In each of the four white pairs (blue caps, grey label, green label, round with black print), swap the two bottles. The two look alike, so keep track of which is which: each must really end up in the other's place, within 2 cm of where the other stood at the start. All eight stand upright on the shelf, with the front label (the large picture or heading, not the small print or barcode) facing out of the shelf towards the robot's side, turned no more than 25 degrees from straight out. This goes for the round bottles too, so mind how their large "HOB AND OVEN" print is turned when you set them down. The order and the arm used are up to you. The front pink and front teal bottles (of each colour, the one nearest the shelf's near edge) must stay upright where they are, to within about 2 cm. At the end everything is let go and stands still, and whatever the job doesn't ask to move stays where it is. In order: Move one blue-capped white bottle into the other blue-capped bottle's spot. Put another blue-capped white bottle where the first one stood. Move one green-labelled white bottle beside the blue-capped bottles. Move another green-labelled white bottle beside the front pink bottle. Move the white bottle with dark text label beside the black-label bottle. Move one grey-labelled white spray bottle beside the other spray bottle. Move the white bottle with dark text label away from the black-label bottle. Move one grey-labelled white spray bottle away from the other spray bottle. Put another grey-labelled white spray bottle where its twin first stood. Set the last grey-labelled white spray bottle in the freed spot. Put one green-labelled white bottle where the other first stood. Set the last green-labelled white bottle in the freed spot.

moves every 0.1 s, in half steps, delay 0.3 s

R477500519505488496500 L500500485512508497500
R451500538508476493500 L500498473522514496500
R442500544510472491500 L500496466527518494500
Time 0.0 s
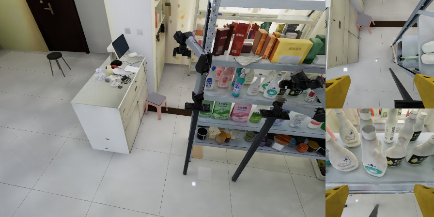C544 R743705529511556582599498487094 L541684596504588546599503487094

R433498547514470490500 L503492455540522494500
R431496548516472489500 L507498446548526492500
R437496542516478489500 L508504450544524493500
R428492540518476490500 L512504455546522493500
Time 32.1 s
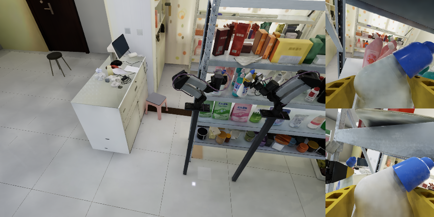C544 R668696546442471576581471551069 L622708568540502591588471462071

L505498469497528520490
L503498468497530518490
L500496471497530518490
L496494474496528516490
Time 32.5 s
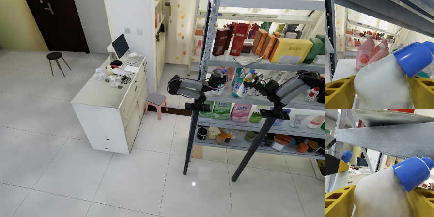C544 R668696546442471576581471551069 L622704563552502585582470451071

L496490474496528514490
L493488475495528512490
L489484476495526510490
L488482474493524506490
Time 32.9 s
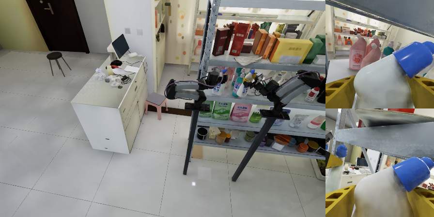C544 R668696546442471576581471551069 L622700559563503577574471440071

L488480474493524506490
L486480475491522505490
L481478478493518504490
L481476477492516502490
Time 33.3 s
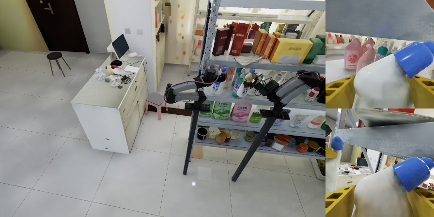C544 R668696546442471576581471551069 L619696556571505570568469433071

L479474477494514502490
L478474482494512502490
L475474487494506502490
L476476488496504501490
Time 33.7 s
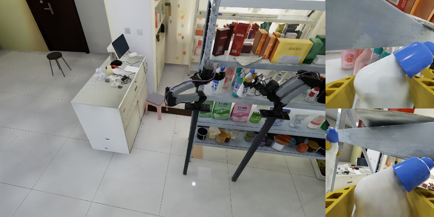C544 R668696546442471576581471551069 L615691553576507565563467430071

L480478483496506501490
L481480485
L474478491499498502490
L467474495501492504490
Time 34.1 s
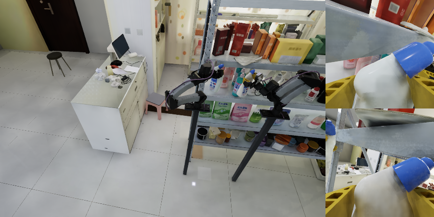C544 R668696546442471576581471551069 L611687552576508564563466430071

L462472499504486505490
L463474501506484507490
L462472499509480508490
L462470497509482508490
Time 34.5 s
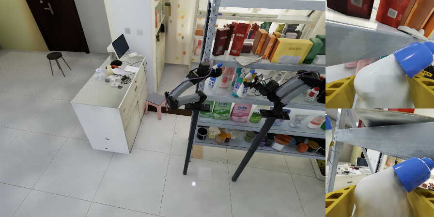C544 R668696546442471576581471551069 L605683552573508568566465433071

L455466497511476507490
L447464503513466509490
L437468512513456509490
L432474518511450509490
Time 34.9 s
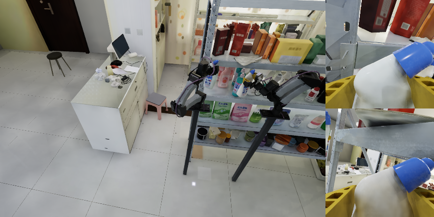C544 R668696546442471576581471551069 L597677552561506579576469443071

L438480516509452508490
L438484514509448508490
L434488517507444508490
L439488514507450508490
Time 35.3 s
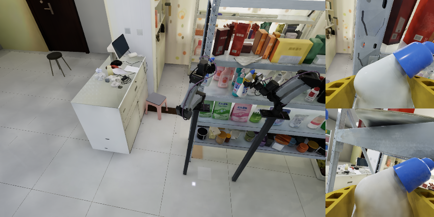C544 R668696546442471576581471551069 L587673554541503591588473461071

L448494515506456507490
L455498517504462507490
L462500520504466505490
L472506519502474506490
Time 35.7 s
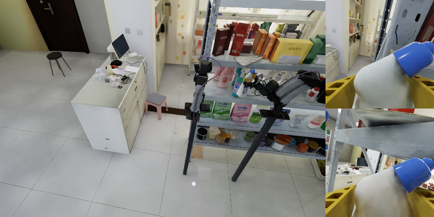C544 R668696546442471576581471551069 L577673556513503599596475488071

L479508514501480504490
L484506511501486504490
L488506508503490503490
L490508507501490504490
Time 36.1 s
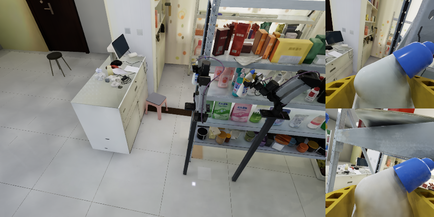C544 R668696546442471576581471551069 L571675557495504600597476506071

L486512508499488502490
L488510508499488502490
L495510510
L499510511
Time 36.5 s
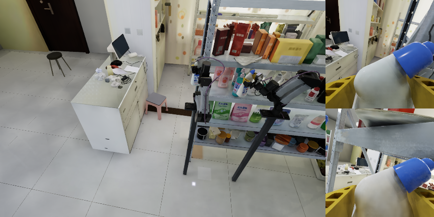C544 R668696546442471576581471551069 L568675557488504599596476513071

L501508510
L501506510
L501506510
L501504510
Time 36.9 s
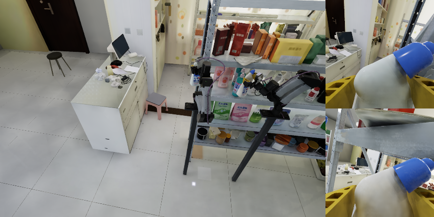C544 R668696546442471576581471551069 L568676557486504599596476515071

L500500506
L501494504
L501492502
L489488514508490500490
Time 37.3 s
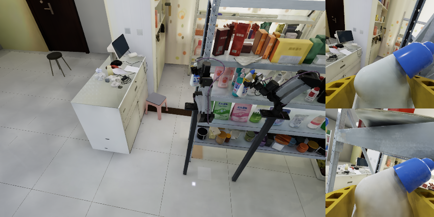C544 R668696546442471576581471551069 L568678558486506599596477515071

L476486526512482499490
L467492535512476499490
L465494537513476496490
L466494541513484496490
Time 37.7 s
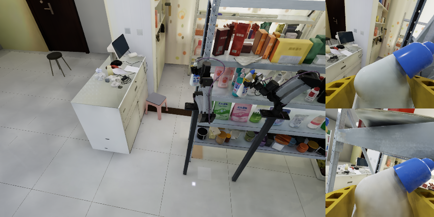C544 R668696546442471576581471551069 L566677559481503598595477520071

L467494545514490498490
L467498545515498500490
L463500544515504502490
L466504539514512504490
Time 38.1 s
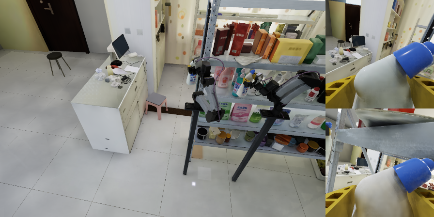C544 R668696546442471576581471551069 L559679565467500594592476532071

L486504544512530507490
L493508540510540505490
L479512529510536505490
R481504499489502505490 L472518517507530504490
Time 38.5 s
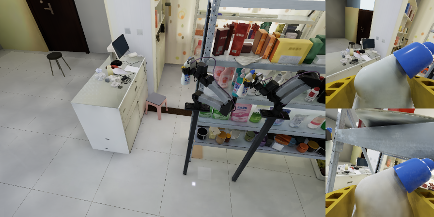C544 R668696546442471576581471551069 L547684570459498591588474539071

R465508500479506513490 L474522512505530503490
R452514500474508512490 L478522504504530499490
R450514500475508514490 L477522499504526499490
R456514507479514513490 L477524494503524497490
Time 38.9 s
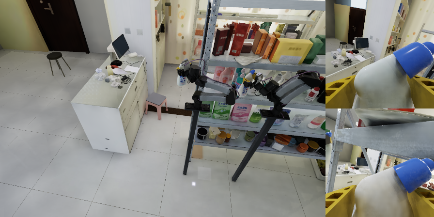C544 R665697546441473577581472552069 L538691573467496594591472531071

R453518512480518510490 L477528492503522495490
R444522521483522505490 L478528490502520493490
R437522527486524502490 L480530487502516491490
R438518543491528498490 L484528488501514489490
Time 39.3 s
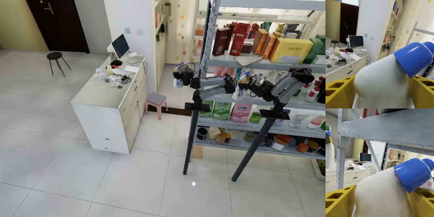C544 R655701545443482580582478553069 L532696571476495597593471521071

R441518553496532495490 L484526488500512487490
R451520554499530490490 L488522489500510487490
R454520562502532487490 L485520490500508492490
R458518569504532486490 L482518489499506496490
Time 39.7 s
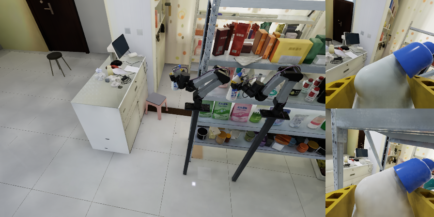C544 R643704549451486586586479546069 L527701569483495598594469515071

R453514568504532486490 L480516489498504499490
R454514570505530488490 L483512492498502494490
R454512570503530489490 L488504495500500492490
R459514566503528489490 L487502500502498485490
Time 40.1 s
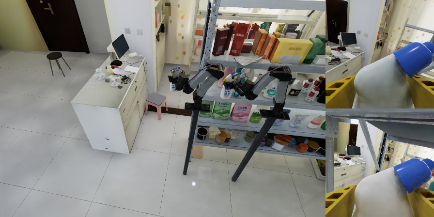C544 R633706559462486591590474534069 L526703568488496599596474510071

R460516570503528491490 L483504499503496480490
R459518573503528489490 L479506498503494476490
R465520565502524491490 L477508499503494476490
R466514568502524493490 L479508498501492477490
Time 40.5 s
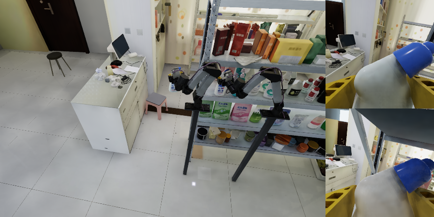C544 R624706569473483595594473522069 L527703567491496600598481508071

R467510572503524497490 L480506497503494480490
R471508563501520498490 L483506499501494483490
R476508566503516497490 L487508500502494487490
R480506566503516497490 L491506498501496489490
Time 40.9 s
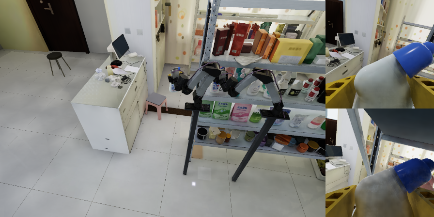C544 R617706579484480597596475511069 L526703567491497600597476508071

R472502575505514496490 L498504499
R471502579507512494490
R474508583506510484490
R473512585508508477490 L504500501
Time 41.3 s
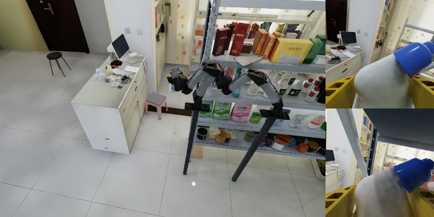C544 R614705589493476597598480502069 L524704567488496599595470511071

R479512590508508471490 L504498501
R482510595507508467490
R486508586504508465490
R487508554503502476490
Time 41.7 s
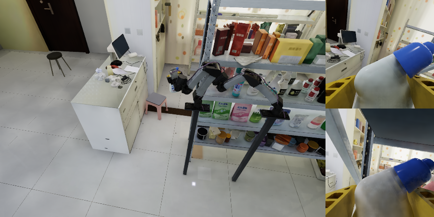C544 R613704602501471596598480493069 L524704567487496599594469511071

R485510525504498486490
R479520506501494489490
R473528500501494489490
R477550499495496485490
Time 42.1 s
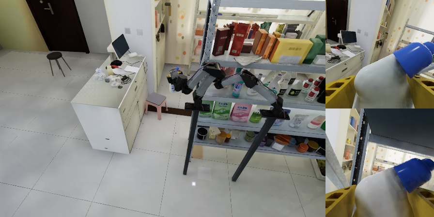C544 R616704613507469595596475485069 L524704567487496599595470511071

R479564500490498482490
R481570499488498481490
R485570498488500481490
R487572500486500479490
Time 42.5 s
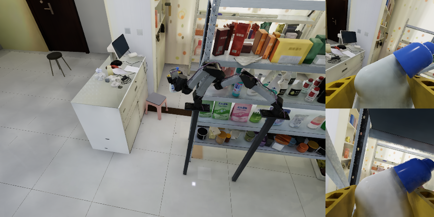C544 R615709614506470595595472485069 L524704567487496599595470511071

R487568500488500481490
R487558500489500483490
R485548500491500484490
R487542500491500484490
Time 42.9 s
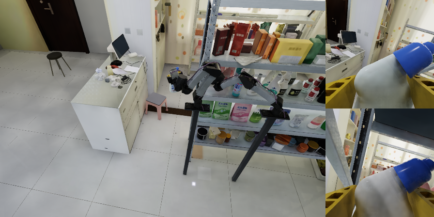C544 R615714614506472596594469485069 L524704567488496599595470511071

R487542500491500484490
R487542500492500486490
R487542500492500486490
R487540500492500486490
R487540500492500486490
R492532500493500492490
R496524499494500495490
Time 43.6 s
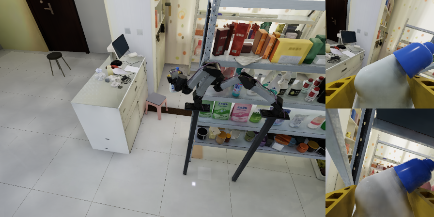C544 R615714613506472596594468485068 L524704567488496599595470510071

R500516500498500499490
R499510498499500502490
R501506498502500506490
R503500497502500508490
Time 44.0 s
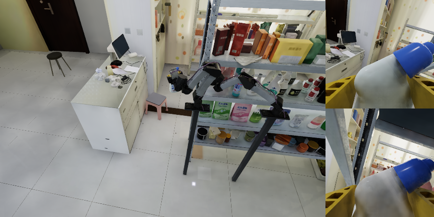C544 R614714613504472596593467486068 L524704567488496599595470510071

R503498497503500510490
R503498497503498510490
R503498497503498510490
R503498497502498508490
R503498497502500508490
R503498497502500508490
R503498497502498508490
R502500499502498508490
R500500500502498506490
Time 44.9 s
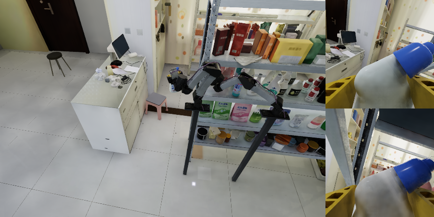C544 R614714613505471596593467485068 L524704567488496599595470510071

hold
hold
hold
R498500501501498502526
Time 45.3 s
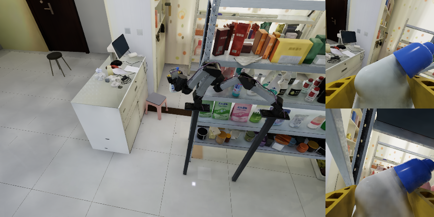C544 R614714613505470595594470485068 L524704567488496599595470510071

R498502501500500500526
R498504501498500499521
R499510504495502491500
R502512506495504489500
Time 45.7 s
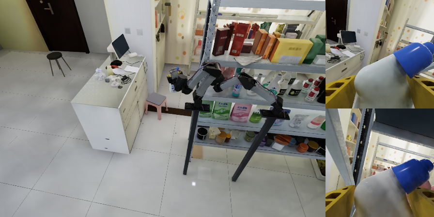C544 R614713612505469595596475486093 L524704567488496599595470510071

R502512506495504489500
R502506506495504489500
R504498505497504490500
R504496505498504492500
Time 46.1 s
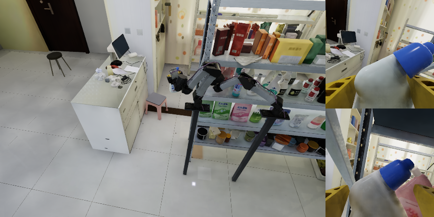C544 R614713612505469595596476487093 L524704567488496599595470510071

R505494503498502494500
R505494503
R505494503
R505498490497504497500
